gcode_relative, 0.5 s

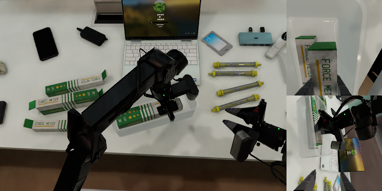R 275 -170 183, 54 80 -27, 49 -3 87, 37. L 344 4 81, -6 -10 -99, -94 -33 9, 32. Camera 3 4 850, 45 9 -89, 5 -100 -7

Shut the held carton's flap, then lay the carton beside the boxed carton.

T1 G91 G1 X3.4 Y-0.7 Z-3.0 A-1.8 B2.1 C-1.9 S38.0
T2 G91 G1 X2.7 Y2.4 Z-32.3 A-1.3 B1.9 C-0.1 S44.4
